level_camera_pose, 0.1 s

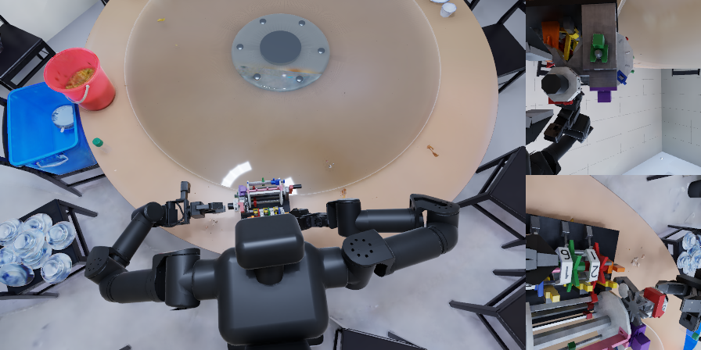R 60 1103 193, -69 71 14, -10 -28 96, 0. L -187 1077 237, 99 0 12, 0 -100 -1, 55. Camera 1258, -2 94 33, 100 2 0
R515776298431571514490472596000 L453769309599500512500400499055

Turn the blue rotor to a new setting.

R515775302431571515491471595000 L453769309599500512500400499057
